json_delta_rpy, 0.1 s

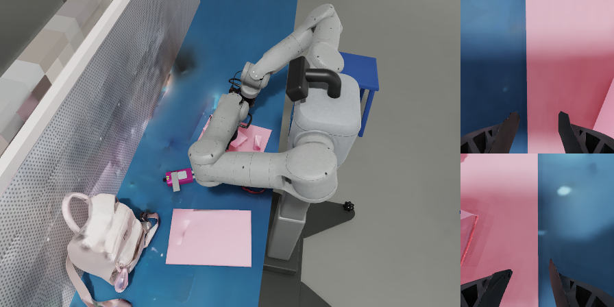R 264 -332 53, 20 -2 -98, -14 -99 0, 32. L 294 -142 54, 11 -2 -99, -14 -99 0, 32. Camera 119 661 1174, 11 -57 -82, -98 -19 0

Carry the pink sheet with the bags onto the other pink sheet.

{"right": {"position": {"x": 0.0, "y": 0.5, "z": -1.2}, "grip": 0.38}, "left": {"position": {"x": 0.0, "y": 0.0, "z": -1.0}, "grip": 0.38}}
